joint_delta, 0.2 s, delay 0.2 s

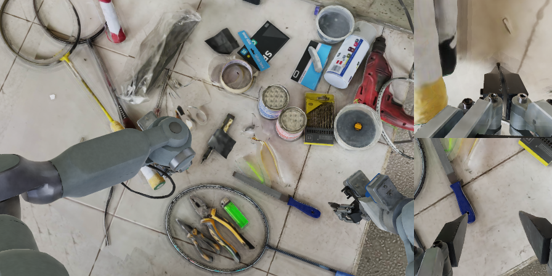R joints -56 51 0 88 -5 -34 -51, 405 -184 122, 18 40 -90, 89 -46 -3, 56. L joints 37 -54 37 -76 -139 -9 -59, 356 197 10, 1 -1 -100, 85 -52 1, 2. Camera 110 28 1452, 23 8 -97, 34 -94 0

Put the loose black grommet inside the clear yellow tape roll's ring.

R500500500500500500500501 L498504500489501495492498
